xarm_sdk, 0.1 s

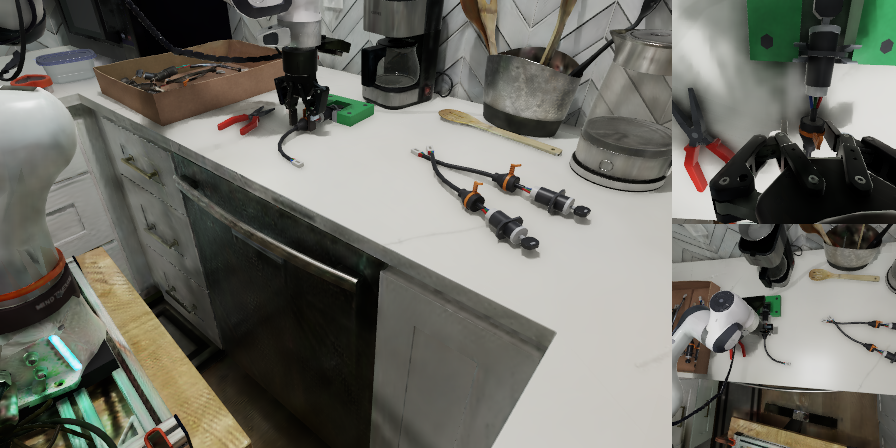R 591 136 17, -3 0 -100, 17 -98 -1, 46. Camera 37 -607 392, 54 61 -58, 75 -67 -2
arm.set_servo_cartesian([590.5, 135.5, 16.7, -179.7, 1.5, 10.1])
arm.set_gripper_position(469)

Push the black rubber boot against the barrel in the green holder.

arm.set_servo_cartesian([591.8, 129.0, 20.6, -179.5, 0.4, 9.2])
arm.set_gripper_position(467)
